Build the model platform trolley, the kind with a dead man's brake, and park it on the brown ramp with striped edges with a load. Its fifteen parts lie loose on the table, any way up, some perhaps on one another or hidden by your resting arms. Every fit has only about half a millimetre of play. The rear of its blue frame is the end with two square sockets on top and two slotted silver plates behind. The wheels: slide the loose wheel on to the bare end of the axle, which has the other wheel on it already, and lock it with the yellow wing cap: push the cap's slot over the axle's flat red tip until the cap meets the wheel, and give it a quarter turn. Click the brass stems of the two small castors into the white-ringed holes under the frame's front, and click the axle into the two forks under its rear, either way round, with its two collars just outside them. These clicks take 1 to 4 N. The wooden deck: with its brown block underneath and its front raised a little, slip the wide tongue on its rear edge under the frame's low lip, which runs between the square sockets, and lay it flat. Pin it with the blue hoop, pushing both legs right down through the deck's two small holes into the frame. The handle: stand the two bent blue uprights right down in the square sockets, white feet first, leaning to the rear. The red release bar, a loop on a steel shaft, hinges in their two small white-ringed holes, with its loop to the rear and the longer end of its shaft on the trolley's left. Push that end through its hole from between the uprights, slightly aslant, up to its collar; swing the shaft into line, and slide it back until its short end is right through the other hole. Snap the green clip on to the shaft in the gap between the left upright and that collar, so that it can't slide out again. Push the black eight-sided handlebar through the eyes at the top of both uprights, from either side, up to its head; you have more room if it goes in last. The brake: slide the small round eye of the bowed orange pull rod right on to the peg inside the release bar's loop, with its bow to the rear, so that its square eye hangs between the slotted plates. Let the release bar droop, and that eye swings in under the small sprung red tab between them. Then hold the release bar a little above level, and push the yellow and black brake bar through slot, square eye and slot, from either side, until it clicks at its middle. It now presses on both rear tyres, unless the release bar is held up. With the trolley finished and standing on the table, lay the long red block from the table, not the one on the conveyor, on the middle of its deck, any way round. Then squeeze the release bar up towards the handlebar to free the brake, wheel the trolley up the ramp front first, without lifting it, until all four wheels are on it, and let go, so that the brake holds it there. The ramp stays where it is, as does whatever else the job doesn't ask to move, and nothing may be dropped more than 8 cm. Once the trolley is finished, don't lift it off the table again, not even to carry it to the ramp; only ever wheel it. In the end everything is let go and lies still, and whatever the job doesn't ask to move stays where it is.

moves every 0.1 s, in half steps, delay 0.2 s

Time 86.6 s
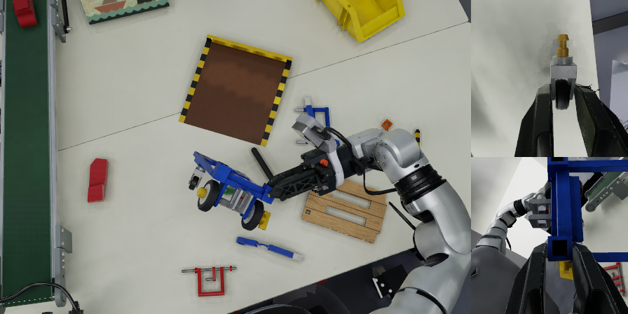C570 R510687299407496463476582551018e573681284 L426729246506600503509502400017e439664207

L499494504
L499496504
L499496504
L499496504
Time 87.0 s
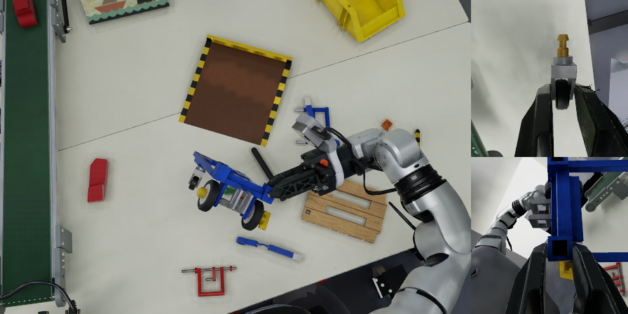C570 R510687299407496463476582551018e573681284 L426727246506600503508502400017e440664206

hold
hold
hold
hold
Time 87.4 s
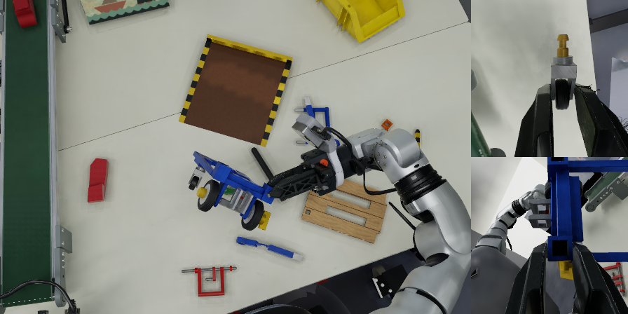C570 R510687299407496463476582551018e573681284 L426727247505600503508503400017e440664206

R478500509490506499490 L474484501509498503490
R453502517480512497490 L449468501521494507490
R448500522475514498490 L438462501524492509490
R442498526473516499490 L439460506528494510490
R432500529471520498490 L440458513532492511490
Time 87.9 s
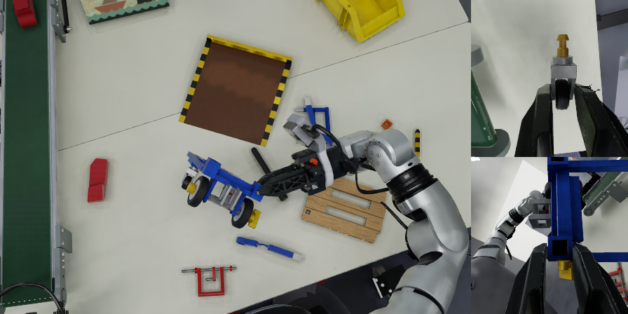C570 R503688301405494468480587545018e570684285 L419723247502599512510512401017e440666203

R448496522477514500490 L455470512526494509490
R450494522477516500490 L467474516526494509490
R440496525473518499490e446534502 L471472522530492511490
R447492517477512500490e449534499 L477476517524494509490
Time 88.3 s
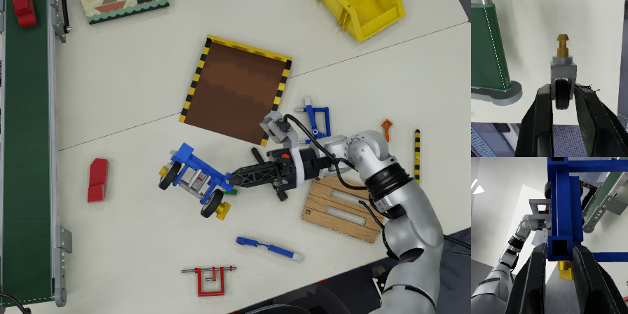C570 R493690306402492480486593533018e563688286 L411717248495596528513528405017e441668200

R451492523477514500490 L484478522526494509490
R445500529474518495490 L488478528532492511490
R447494517478512501490 L491484524526492509490
R448488520478512503490 L499484532526494511490
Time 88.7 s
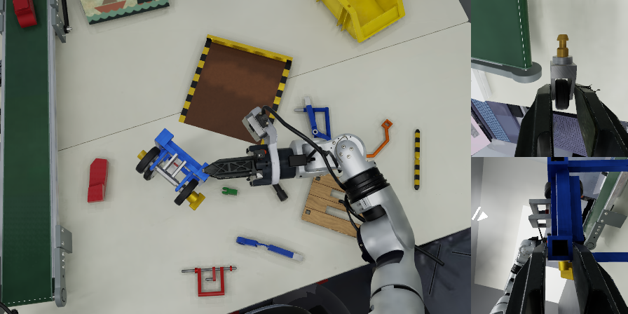C570 R482691310401493492491598518018e554694286 L408714251488589544515545412017e442670198

R442494526477516498490 L504484537529492513490
R447490513480510501490 L504486529526494509490
R475488506493504502490 L511488534528494510490
R493488502 L516490540532492511490
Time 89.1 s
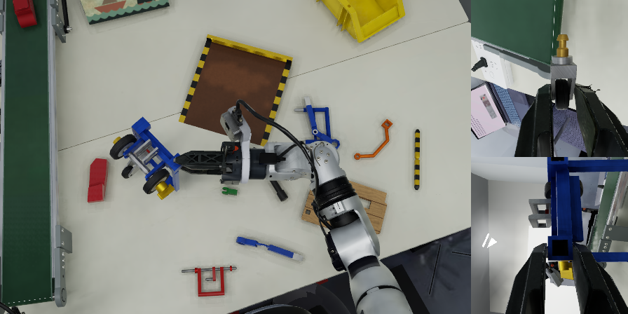C570 R472691314400491502491600503018e544697284 L408712257480580557516560421017e444674194

R491488488504494501490e479502495 L525492549538490513490
R491486484504494501490e477502494 L531492551539490516490
R491490484506494500490 L539498552539490516490e513546494
R496492488507494498490 L546500555539490516490e509550503
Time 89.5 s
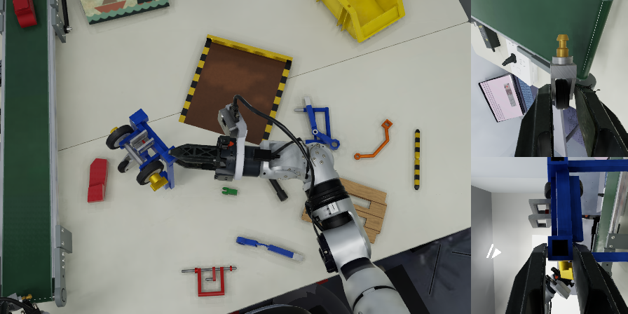C570 R472690315401490505490600500018e542698284 L412710264472564571515577437017e446679192

R492496487504494499490 L556506556535490515490
R492498487503494499490 L563512554531492513490
R494500492e479502495 L550514537524494511490
R496500494e477502494 L554518534520494509490
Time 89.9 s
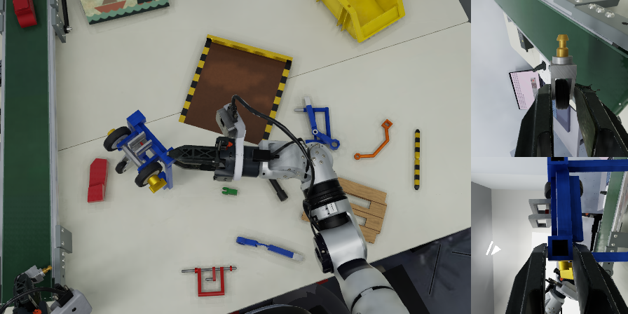C570 R472690315400491504491600503018e540698283 L420710275462543582512590458017e448688194

L559520536520494509490
R504506506 L566516541522496510490
L569522537520496509490
L572522536517498510490
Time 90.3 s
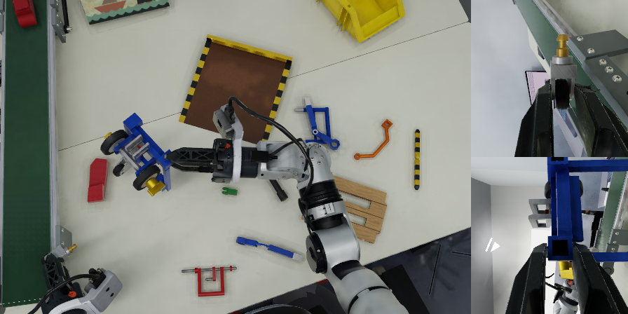C570 R471689314400492503492600504018e538698283 L429713283456529585509596472017e449697201

L568520535517498510490
L550512522511500510490
L542508519510500508490
L540504519508500507490
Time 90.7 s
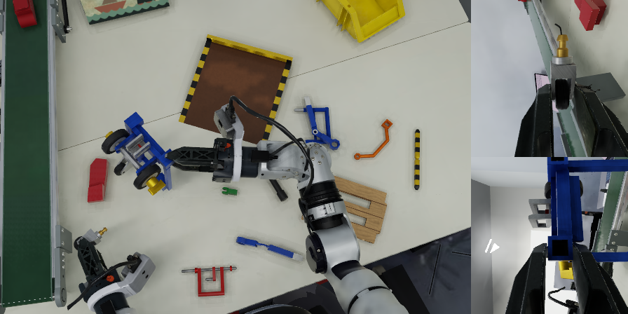C570 R471690314400492503492600503018e538698283 L439717289453519586506598482017e454708208

L540502519511500506490
L535500515508502507490
L529500513509502505490
Re488500498 L528496512507502505490
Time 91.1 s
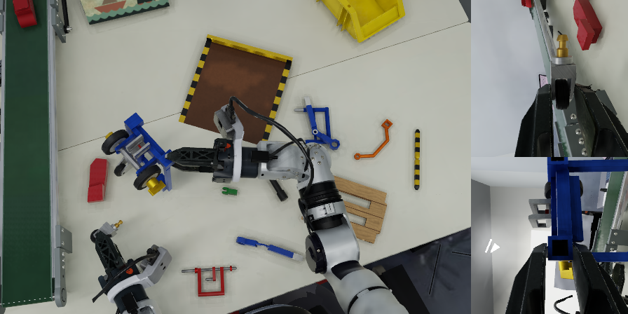C570 R471690314400492503492600503018e537698283 L443719292451515586504599486017e459712212

Re489500496 L526496509508502503490
L524494509508502503490
R503504503 L526496509508502503490
L524494511508504503490
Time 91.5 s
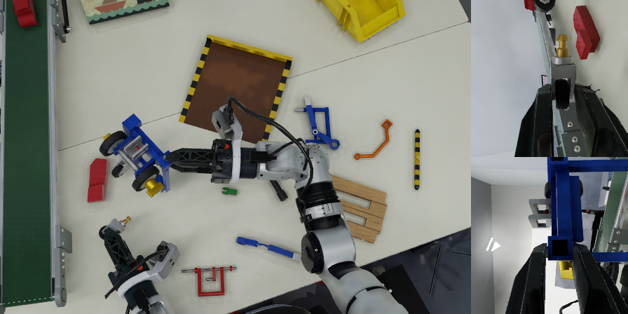C570 R471689314400491503491600503018e536698282 L447720294450512586503599488017e462714214

L521492507505504504490
L515492505504504501490
L516492503504504501490
L514492503
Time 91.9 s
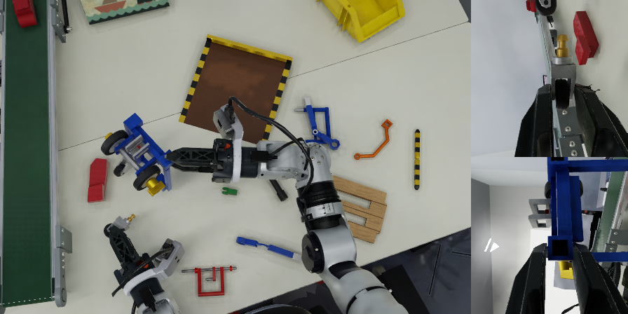C570 R471690314400492503492600503018e536698282 L448720295450510586501599490017e463715215

L514492503
L514490503
L510490501
L506494500
